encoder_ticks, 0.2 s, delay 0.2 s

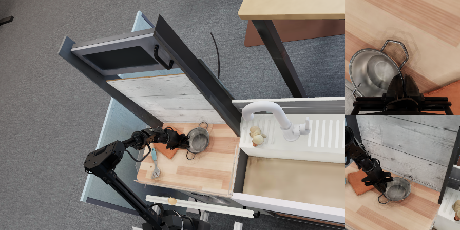R joints 23 24 33 -34 34 29, 282 66 27, 14 -31 -94, -38 86 -34, 5. Camera -9 -502 913, 35 56 -75, 21 -83 -52
2313,2319,2429,1664,2437,2375,5

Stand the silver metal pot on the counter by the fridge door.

2318,2287,2435,1687,2460,2354,0
